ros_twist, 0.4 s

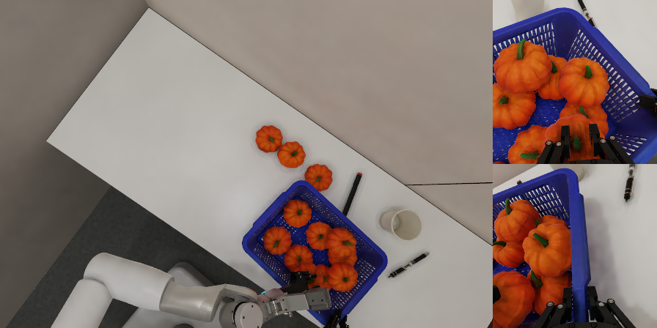R 463 -223 92, 78 19 -59, -6 -92 -38, 17. L 488 -107 111, 55 -51 -66, -58 -80 14, 23. Camera 566 191 1012, 6 5 -100, 63 -78 0

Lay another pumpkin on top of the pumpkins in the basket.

right_twist: {linear: {x: 0.000, y: 0.000, z: 0.000}, angular: {x: 0.00, y: 0.00, z: 0.00}}
right_gripper: {position: 0.000}
left_twist: {linear: {x: 0.003, y: 0.007, z: 0.046}, angular: {x: 0.00, y: 0.00, z: 0.01}}
left_gripper: {position: 0.024}
